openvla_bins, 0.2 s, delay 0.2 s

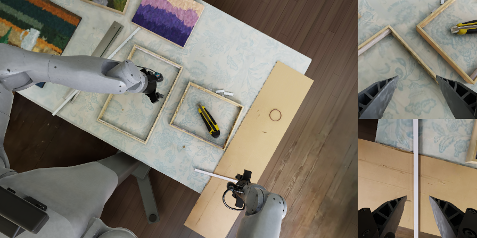R 235 267 875, -10 2 99, 28 -96 5, 36. L -86 -126 886, 37 0 93, 38 91 -15, 64. Camera 960, 0 -5 -100

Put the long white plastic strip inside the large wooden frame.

127 127 128 128 128 127 108 128 127 128 129 128 128 198
